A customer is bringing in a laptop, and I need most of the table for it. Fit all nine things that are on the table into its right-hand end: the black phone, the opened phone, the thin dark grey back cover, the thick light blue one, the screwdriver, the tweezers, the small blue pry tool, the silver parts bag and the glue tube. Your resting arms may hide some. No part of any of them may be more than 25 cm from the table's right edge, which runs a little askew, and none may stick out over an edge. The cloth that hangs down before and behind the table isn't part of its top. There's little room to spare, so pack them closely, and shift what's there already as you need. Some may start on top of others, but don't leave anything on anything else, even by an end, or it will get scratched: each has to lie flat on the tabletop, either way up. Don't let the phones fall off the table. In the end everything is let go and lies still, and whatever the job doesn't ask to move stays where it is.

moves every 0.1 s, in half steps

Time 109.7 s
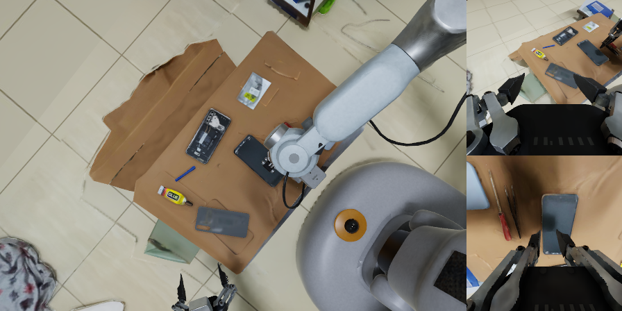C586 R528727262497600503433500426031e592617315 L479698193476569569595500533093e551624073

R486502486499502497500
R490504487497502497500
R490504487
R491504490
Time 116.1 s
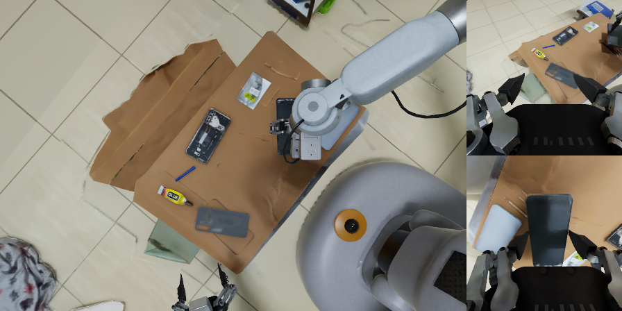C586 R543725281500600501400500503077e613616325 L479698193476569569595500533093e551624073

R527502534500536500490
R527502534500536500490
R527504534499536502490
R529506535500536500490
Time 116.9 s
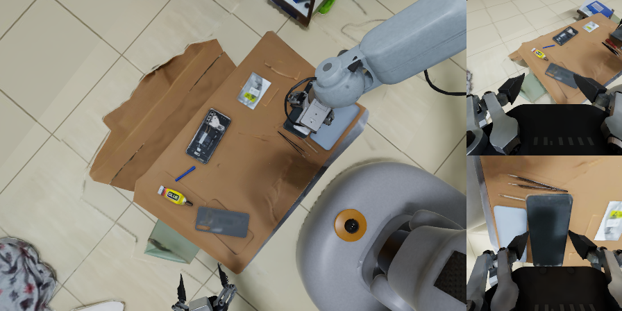C586 R554727295500600499416501555077e619599327 L479698193476569569595500533093e551624073

R522510537504520500490
R514518518503510499490
R508524512500510500490e483490495
R511528515501512498490e479488494
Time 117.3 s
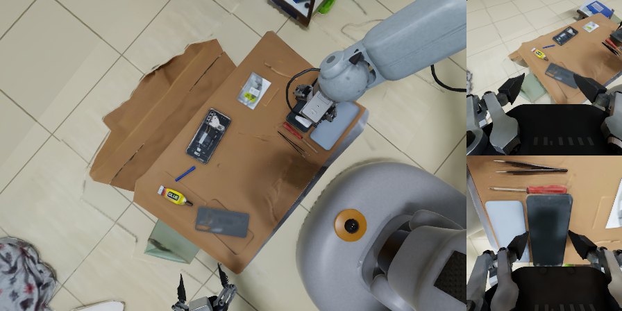C586 R557731298501600500423501563077e618595326 L479698193476569569595500533093e551624073

R508522518503508499490
R502512511
R503512503e474482490
R502516501e465476486
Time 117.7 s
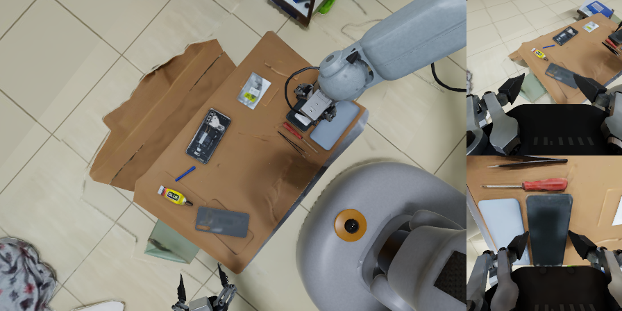C586 R557733299501600499425501566077e615594325 L479698193476569569595500533093e551624073

R502516507
R500516506
R499518504e468488488
R501512503e462478483
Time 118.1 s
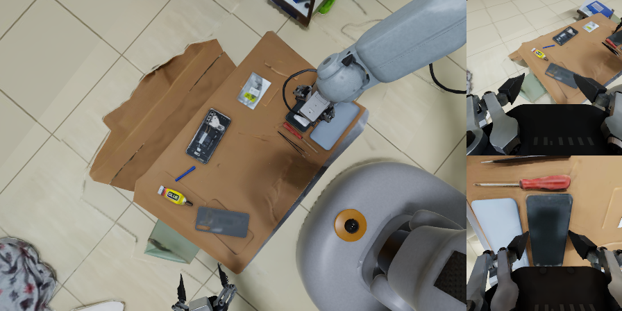C586 R557736299501600499425501566077e610592323 L479698193476569569595500533093e551624073

R501504509
R500502506
R499502504
hold
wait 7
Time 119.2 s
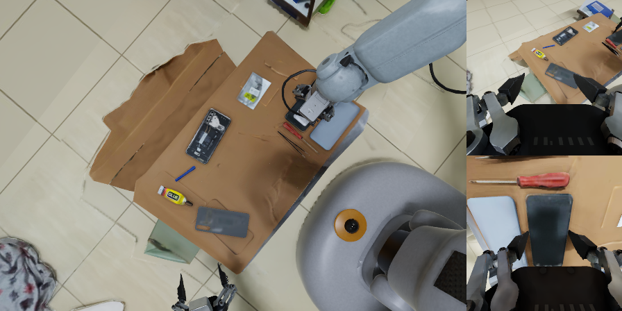C586 R557737300501600500424500565077e608590322 L479698193476569569595500533093e551624073

R502500501500500500514
R502500501500500500512
R500500500500500500510
hold
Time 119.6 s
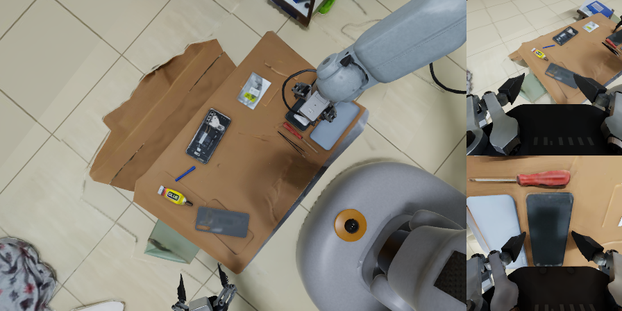C586 R557737300501600501424500565088e608590322 L479698193476569569595500533093e551624073

hold
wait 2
R494472500
R489444502497500501500
R463446511493496508500
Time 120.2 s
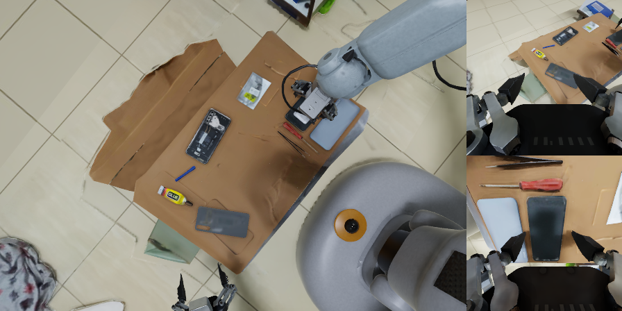C586 R555730300500600499424500565088e609586321 L479698193476569569595500533093e551624073

R443466519487494512500e495468490
R438476527487496512500e489480489
R457482526493498506500
R456492524491498507500
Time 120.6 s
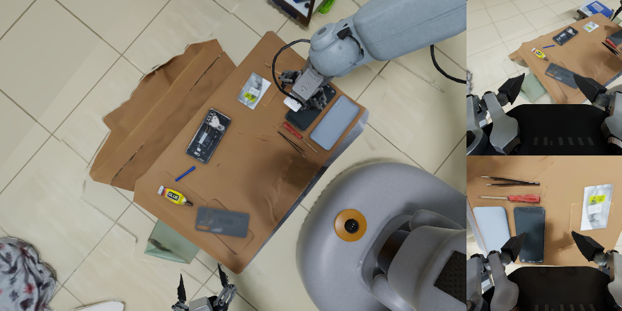C586 R545726304493599490422501562088e609583320 L479698193476569569595500533093e551624073

R440498522487494512500
R428500530487494512500
R451500522491498507500
R450502523490498509500
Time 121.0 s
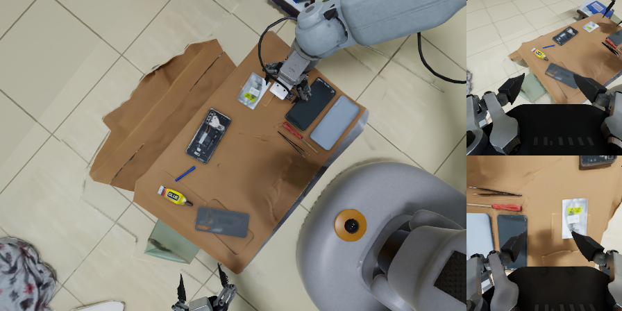C586 R533726308486597481419500559088e606588321 L479698193476569569595500533093e551624073

R446506518486494509500
R446506524488496508500
R453504520491498507500e489540502
R469504514494500504500e495532502
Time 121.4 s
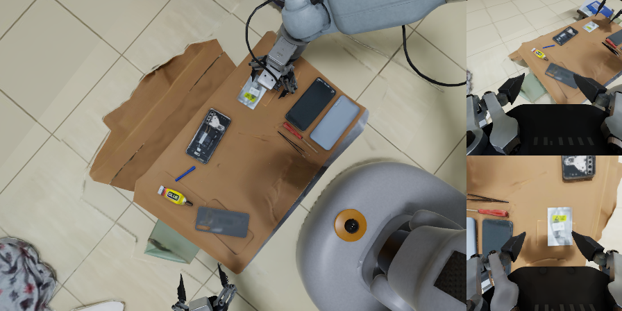C586 R523727311482594473417500556088e603594321 L479698193476569569595500533093e551624073

R475506509494500504500
R479504509494498504500
R480504507
R483504506497498501500
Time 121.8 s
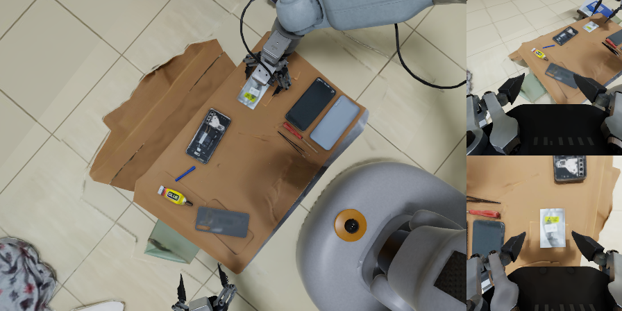C586 R520727313480593470417500556088e601598320 L479698193476569569595500533093e551624073

R485504500495498502500
R486504503
R488504504495500502500
R487502501
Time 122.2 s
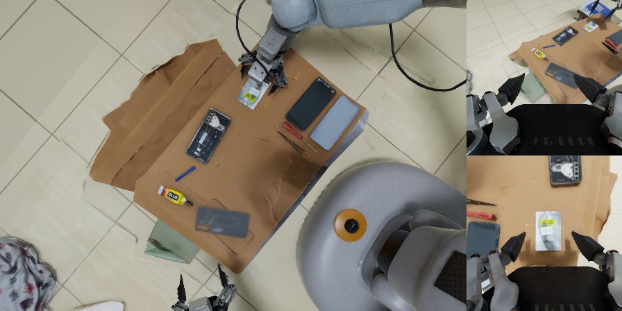C586 R517728314479592467416500555088e599601320 L479698193476569569595500533093e551624073

R495502502
hold
hold
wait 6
R500514500500498500492
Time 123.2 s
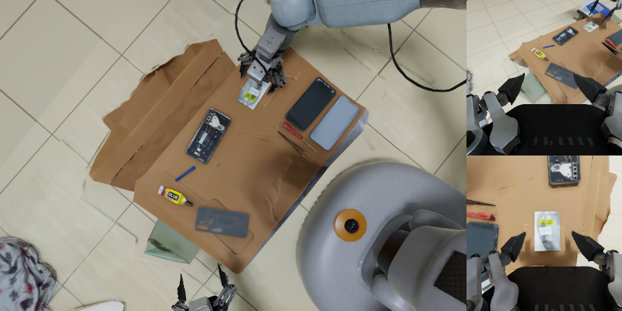C586 R516729314478592467416500555087e599602320 L479698193476569569595500533093e551624073

R501524498500498500492
R502528501500500500494
R500522504
R499516504
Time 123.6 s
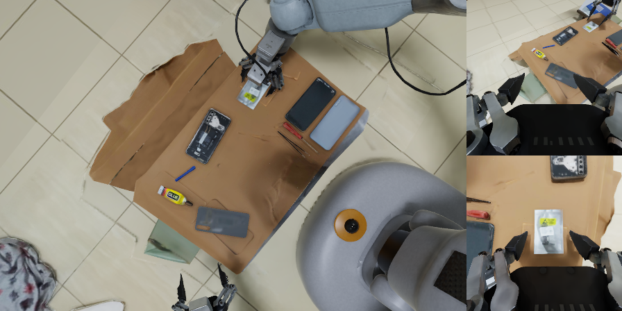C586 R516733313479592466416501554081e598605319 L479698193476569569595500533093e551624073

R499514504
R499514504
R499516504
R499514502
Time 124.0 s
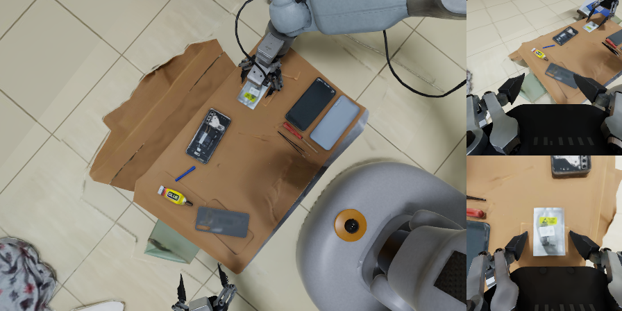C586 R516736313479592466416501554081e597607319 L479698193476569569595500533093e551624073

R499508502
R499502504
R496500505
R499500504
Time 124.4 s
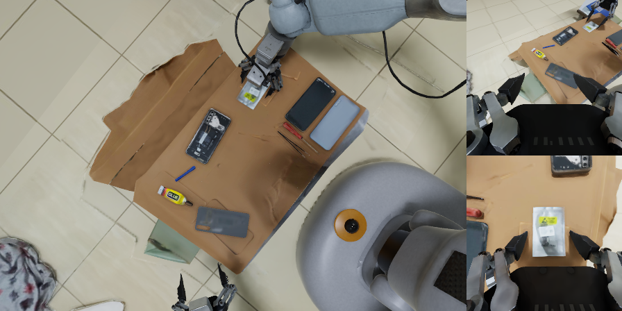C586 R516737313478592466416500554081e597608319 L479698193476569569595500533093e551624073

hold
hold
hold
R499500502500500500469
R499500502500500500469
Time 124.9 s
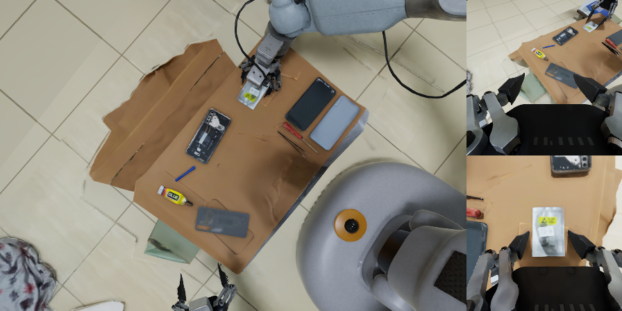C586 R516736313478591466416500554070e597608319 L479698193476569569595500533093e551624073

R501500503500500500476
R504504500501500498486
R504504500501500498486
R504504500501500498486
R504492500
R504480500
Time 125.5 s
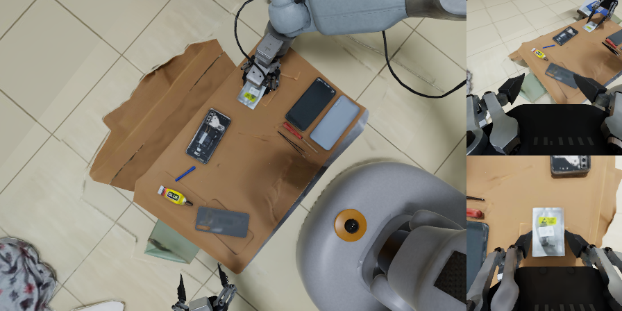C586 R516736313479592466416501554064e597607319 L479698193476569569595500533093e551624073

R502456501
R500438504
R499458504
R499484502
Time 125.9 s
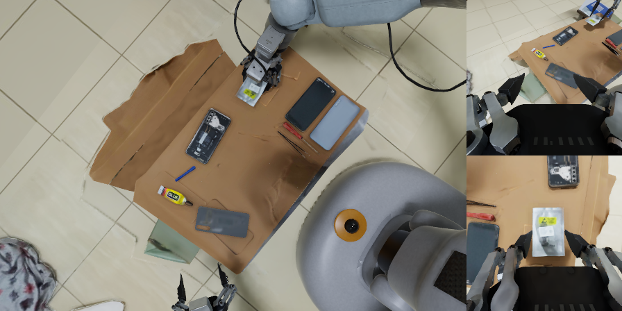C586 R516727314479592466416500554064e599601320 L479698193476569569595500533093e551624073

R504500500
hold
hold
hold
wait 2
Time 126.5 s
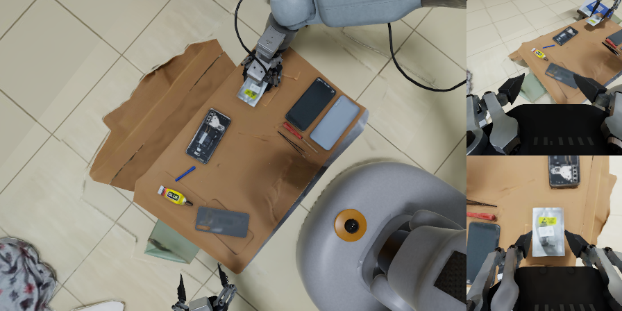C586 R516727314479592466416501554064e600601320 L479698193476569569595500533093e551624073

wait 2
R504498506500510500490
R506498513500520500490
R510496519499530502490
R511496521499536502490
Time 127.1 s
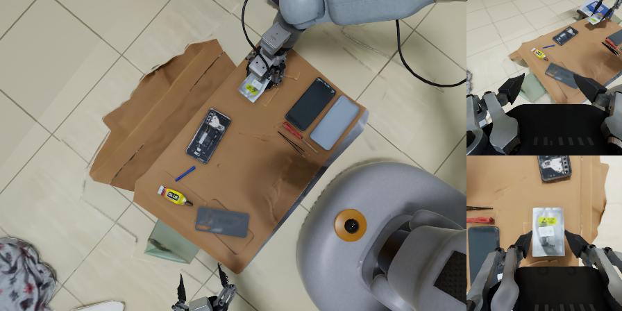C586 R518727317473592471427500568064e605600322 L479698193476569569595500533093e551624073

R514494520500538500490
R511494517500538500490
R509494516499538502490e553504519
R512496520499538502490e555510517
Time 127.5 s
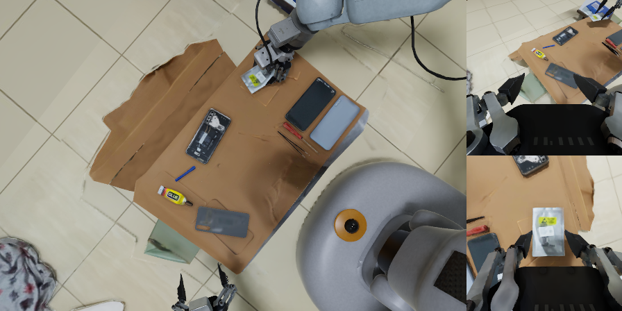C586 R521726323466592480449500586064e614599325 L479698193476569569595500533093e551624073

R511498517499538502490
R511498515499538502490
R511498515497538501490
R514500518498538499490
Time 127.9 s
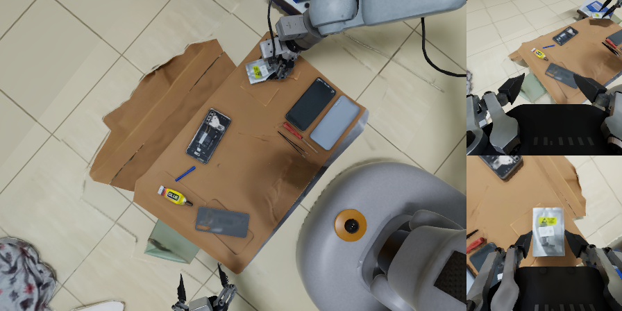C586 R523726327462592490476500597064e623601327 L479698193476569569595500533093e551624073

R512502520500538500490
R512502518499538502490
R512502518499538502490
R514502520500538500490
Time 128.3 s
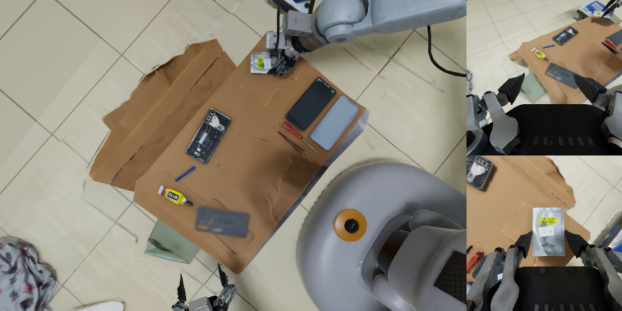C586 R526727332460592502505500600064e628603328 L479698193476569569595500533093e551624073

R512504520500538500490e506500500
R512504520500538500490e502500501
R515506523501536498490
R511506521500536500490
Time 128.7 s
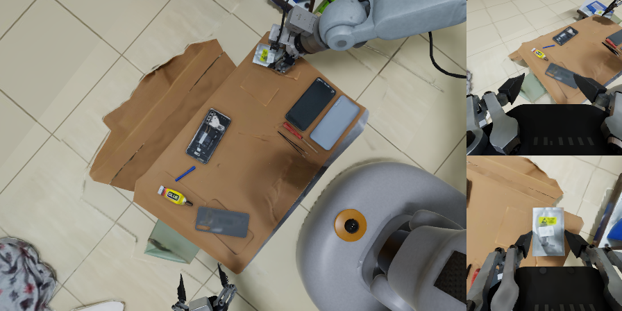C586 R529728337463592513533500594064e630604329 L479698193476569569595500533093e551624073

R512510524502538501490
R513512522502538501490
R511518517499534502490
R508520514499528502490
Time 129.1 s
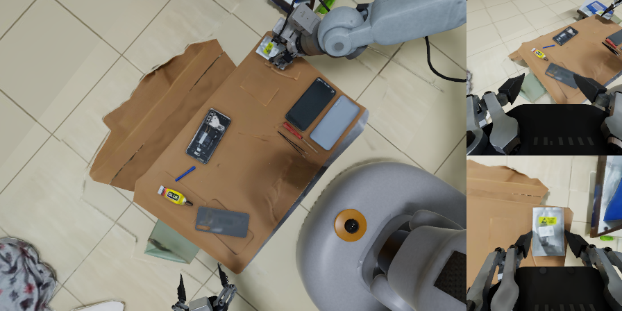C586 R532731342467592522557500582064e629607329 L479698193476569569595500533093e551624073

R506518513500522500490
R501516509500514500490
R498514506500506500490
R499514502
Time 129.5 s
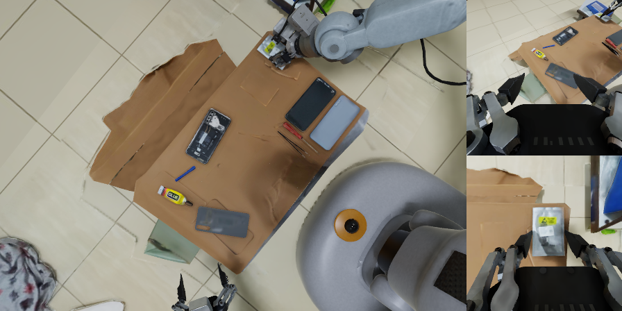C586 R533734343469592525564500577064e628609328 L479698193476569569595500533093e551624073

R499514504502504501490
R497516501
R498512499
R497506501
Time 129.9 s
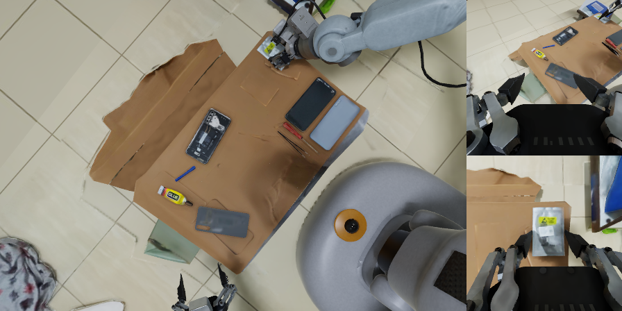C586 R533736344469592526565500576064e627611328 L479698193476569569595500533093e551624073

hold
hold
hold
hold
hold
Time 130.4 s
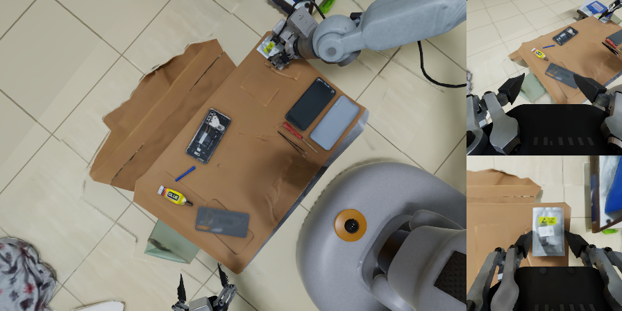C586 R532736344469591526565500576064e627611328 L479698193476569569595500533093e551624073

hold
hold
R501502498498502499514
R501502498498502499512
R503502499501500498510
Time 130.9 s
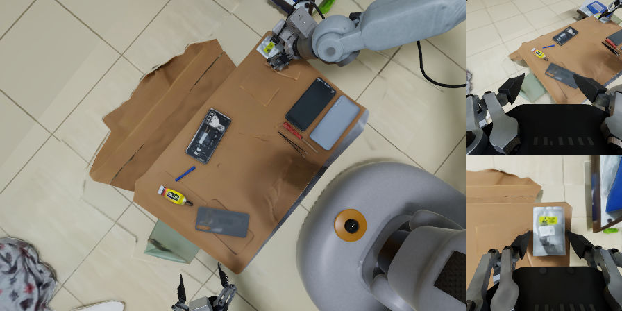C586 R532736344469592526565501576073e626611328 L479698193476569569595500533093e551624073

hold
hold
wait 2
R497476490
R495454481500498500500
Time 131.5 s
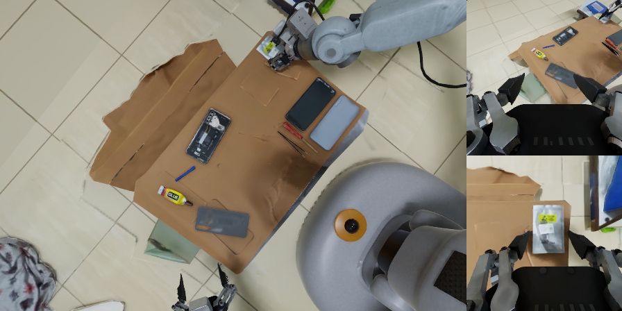C586 R533734342471592526565499576075e626610328 L479698193476569569595500533093e551624073

R483456457500494504500
R478468440500492504500
R478480425500490504500
R481484454500494504500e500510500
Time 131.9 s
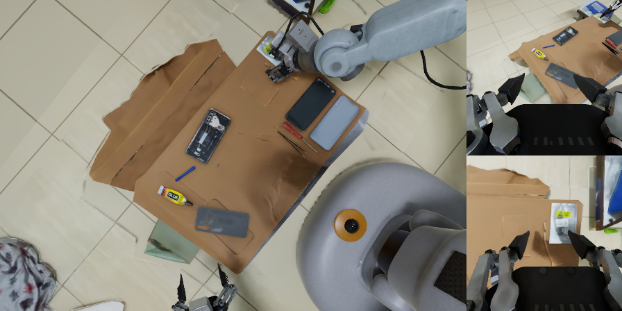C586 R530729332467591526561500579075e627608328 L479698193476569569595500533093e551624073

R482490452499494502500e498514499
R483492444501494503500
R476490424500492504500
R484492449499494502500
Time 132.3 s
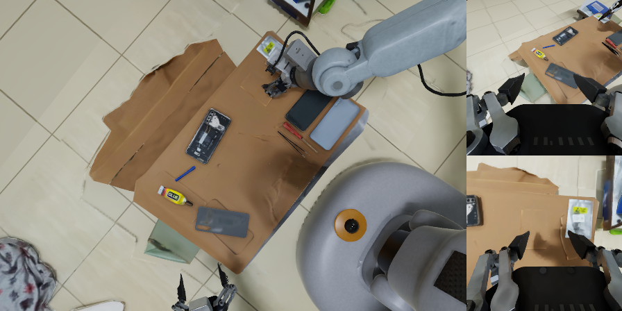C586 R527728322465590525558500581075e625610328 L479698193476569569595500533093e551624073

R483494450499494502500
R481494443501494503500
R477494422500490504500e478522496
R485494449501494503500e491520496
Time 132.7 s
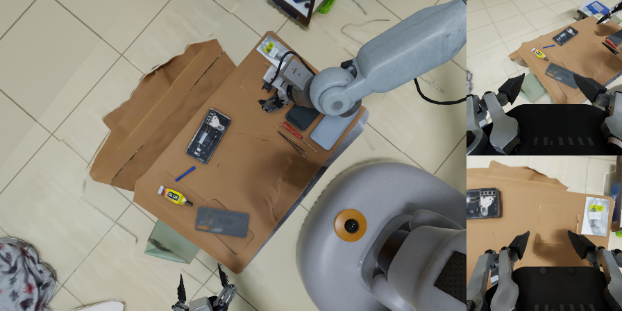C586 R524727310463590524554499584075e620612327 L479698193476569569595500533093e551624073

R485496449499494502500
R478494440500492504500
R476496424500490504500
R485498451
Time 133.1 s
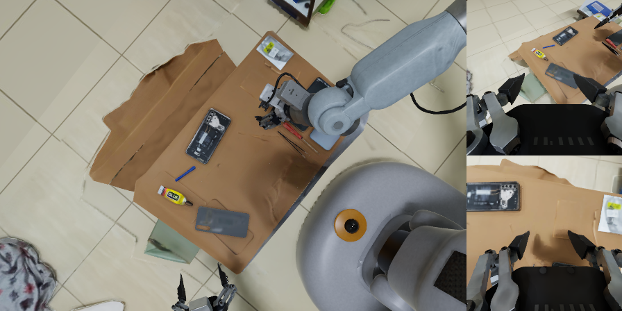C586 R521727298460589523549500587075e615615326 L479698193476569569595500533093e551624073

R485496451499494502500
R481496443501494503500
R477496422500490504500e466530487
R485496451499494502500e484526492
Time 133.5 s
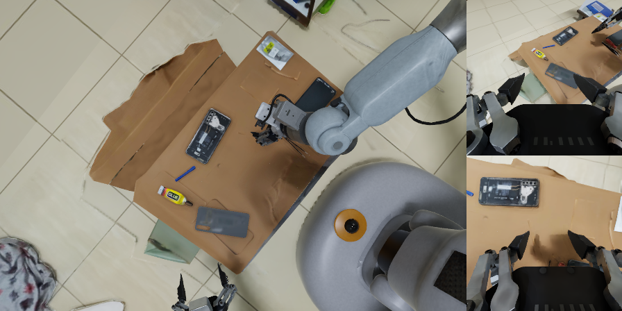C586 R517726287458588522545500589075e609618324 L479698193476569569595500533093e551624073

R487498452499496502500
R479496443501494503500
R477498422499490504500
R484498453499494504500
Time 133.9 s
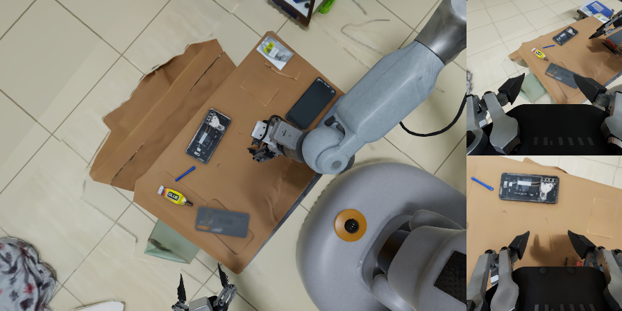C586 R514726276456588520541500591075e603621321 L479698193476569569595500533093e551624073

R486498454501494503500e480524486
R481498443501494503500e471530480
R477500420499492504500
R483498455
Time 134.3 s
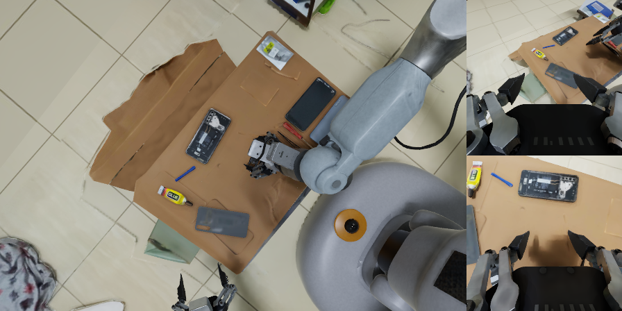C586 R511727265453587518536500593075e597626317 L479698193476569569595500533093e551624073

R485500456499494502500
R480498447501494503500
R475498426500492504500
R483498455e480526479
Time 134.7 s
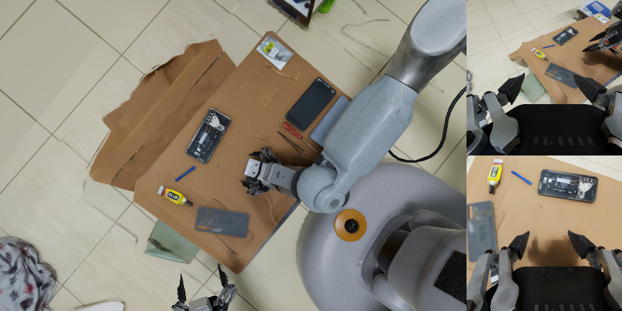C586 R508727253451586516532500595075e590628312 L479698193476569569595500533093e551624073

R485500456499496502500e483528478
R481502443501494503500
R475500426500490504500
R485500456
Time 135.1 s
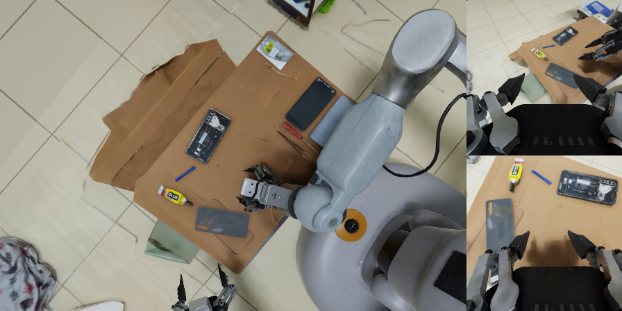C586 R505727243449585514527500596075e585633307 L479698193476569569595500533093e551624073

R486502460499496502500
R480502447501494503500e479532466
R477502427501492503500e474540457
R488502454
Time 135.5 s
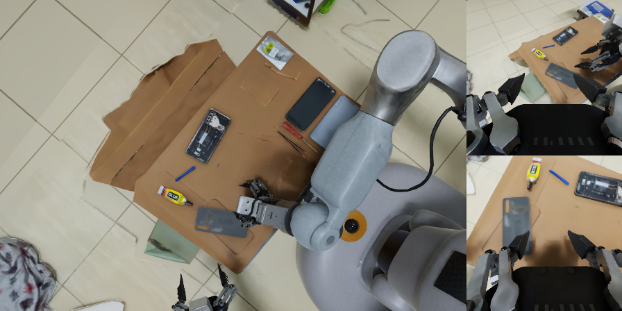C586 R502728231447584512522500597075e580638300 L479698193476569569595500533093e551624073

R484500457499496502500
R481502456500496504500
R484502447499494504500
R489504461e493528474
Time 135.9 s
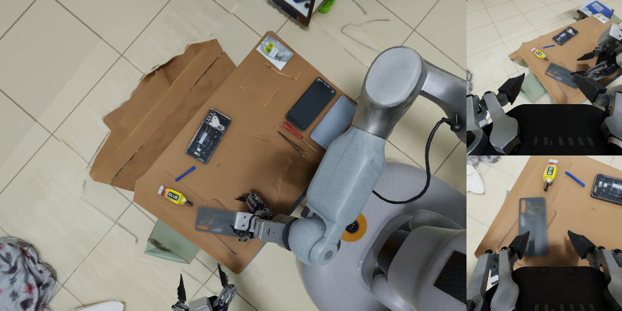C586 R500728222445583510519500598075e576641294 L479698193476569569595500533093e551624073

R488502476500498500500e501528481
R492502477500498500500
R489500483
R492500482499498502500
